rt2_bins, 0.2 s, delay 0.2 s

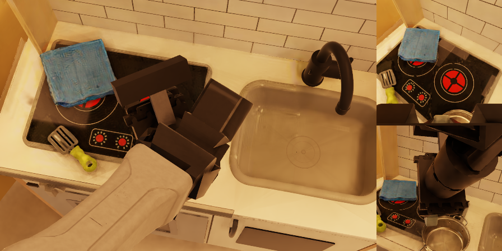R 326 -57 65, 53 45 -72, 59 -80 -6, 20. Camera 97 -145 780, 35 6 -94, 18 -98 0

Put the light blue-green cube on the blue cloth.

0 140 146 128 127 128 114 255
